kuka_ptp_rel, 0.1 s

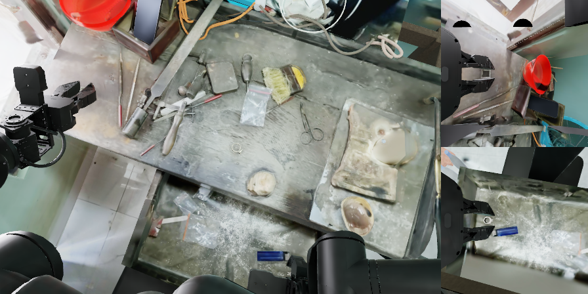R joints -72 -32 133 -128 -63 61 -21, 139 -148 -94, 0 0 -100, 96 28 0, 32. L joints 61 49 30 -120 69 18 22, 318 501 19, 65 20 -73, 29 -96 0, 27. Camera 158 56 828, 21 10 -97, 43 -90 0

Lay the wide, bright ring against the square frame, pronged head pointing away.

R: PTP_REL {A1 -0.26, A2 -0.28, A3 0.04, A4 -0.43, A5 -0.05, A6 0.11, A7 -0.02}
R: GRIP(25.2)
L: GRIP(20.1)
